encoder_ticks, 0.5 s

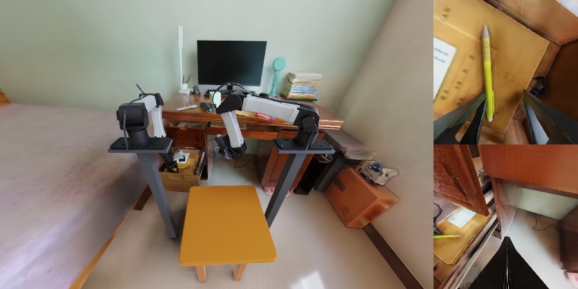R joints 61 176 62 79 38 22, 290 4 -212, 85 28 -44, 32 -95 1, 0. L joints 10 185 77 16 20 80, 259 300 -375, 2 -35 -94, -93 -34 10, 58. Camera -428 34 307, 83 -2 -56, -1 -100 2
2746,4045,2759,2950,2478,2295,0,2167,4152,2921,2226,2280,2958,58

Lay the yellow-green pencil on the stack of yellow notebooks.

2746,4045,2759,2950,2478,2295,0,2159,3963,2774,2247,2261,2953,60
